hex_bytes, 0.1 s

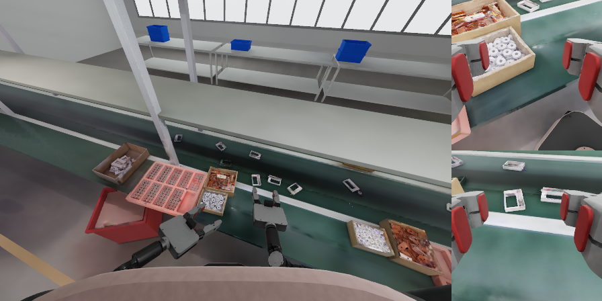R 239 830 443, 14 47 87, 98 3 -18, 106. L -71 820 304, 59 53 61, 71 3 -71, 106. Base. Camera 940, 1 73 69, 100 -1 0

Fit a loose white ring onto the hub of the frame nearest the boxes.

8008008008008008000008008008008008008000008377DE810
